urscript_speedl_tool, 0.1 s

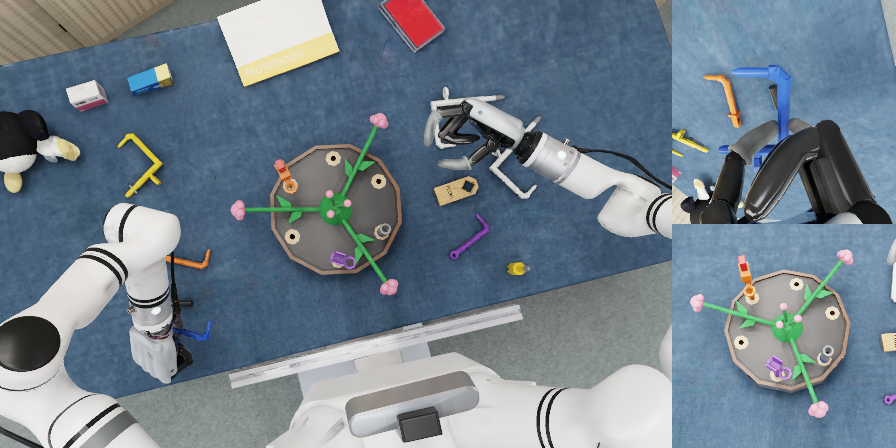R 155 753 187, -80 -21 -56, -55 -12 83, 28, tips -21 100 117, -37 124 138, -30 83 79, -44 83 63, -60 81 54. L -284 914 -100, -15 94 31, -27 26 -93, 9, tips 15 101 114, 41 112 136, 32 81 77, 43 81 61, 56 86 48. Camera 1008, 0 99 10, 100 0 0

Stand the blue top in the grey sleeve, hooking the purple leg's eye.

speedl(in_tool([0.017, 0.046, 0.052, -0.40, 0.55, -0.02]), a=5) # right
rq_move(193) # right
set_thumb([0.000, 0.000, 0.000]) # right
set_index([0.000, 0.000, 0.000]) # right
set_middle([0.000, 0.000, 0.000]) # right
set_ring([0.000, 0.000, 0.000]) # right
set_little([0.000, 0.000, 0.000]) # right
speedl(in_tool([-0.141, -0.009, -0.002, 0.38, 0.13, 0.54]), a=5) # left
rq_move(255) # left
set_thumb([0.000, 0.000, 0.000]) # left
set_index([0.000, 0.000, 0.000]) # left
set_middle([0.000, 0.000, 0.000]) # left
set_ring([0.000, 0.000, 0.000]) # left
set_little([0.000, 0.000, 0.000]) # left
